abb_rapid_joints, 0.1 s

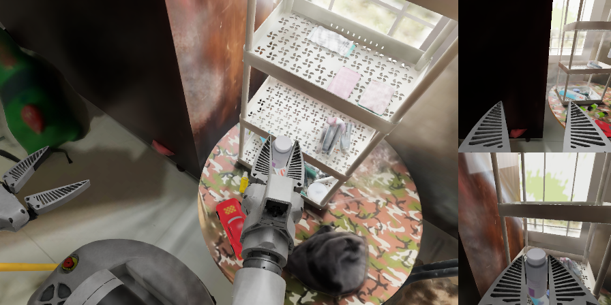R joints -46 -51 -10 -136 65 -39 -25, 622 -111 435, 88 38 -29, 39 -92 0, 43. L joints 128 -2 -9 -163 -6 16 -7, 341 255 349, 93 -2 -36, -2 -100 1, 119. Camera 329 -198 1019, 34 25 -90, 59 -81 0
T_ROB_R: MoveAbsJ [-46.2,-50.7,-10.3,-135.6,65.2,-39.1,-25.1], vmax, fine, tool0;
T_ROB_R: g_MoveTo 42.9;
T_ROB_L: MoveAbsJ [127.5,-2.4,-9.0,-163.0,-6.1,16.3,-6.8], vmax, fine, tool0;
T_ROB_L: g_MoveTo 118.6;

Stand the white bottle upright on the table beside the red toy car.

T_ROB_R: MoveAbsJ [-51.1,-51.2,-11.1,-134.6,61.0,-34.7,-23.2], vmax, fine, tool0;
T_ROB_R: g_MoveTo 37.8;
